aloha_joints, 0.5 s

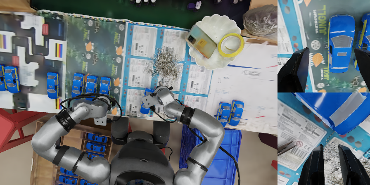R joints -78 -36 90 -8 0 39 59, 245 -62 23, -1 -1 -100, 80 60 -1, 19. L joints -75 84 -83 -24 26 -41 -61, 184 173 74, -2 1 -100, 3 100 1, 60. Camera 363 53 804, -18 -2 -98, 12 -99 0
[-1.303, 1.471, -1.444, -0.417, 0.450, -0.710, -1.058, 0.76, -1.356, -0.637, 1.568, -0.135, 0.009, 0.685, 1.037, 0.24]

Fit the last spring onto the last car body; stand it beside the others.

[-1.324, 1.380, -1.438, -0.535, 0.373, -0.542, -1.175, 0.77, -1.343, -0.630, 1.573, -0.121, 0.007, 0.673, 1.029, 0.25]
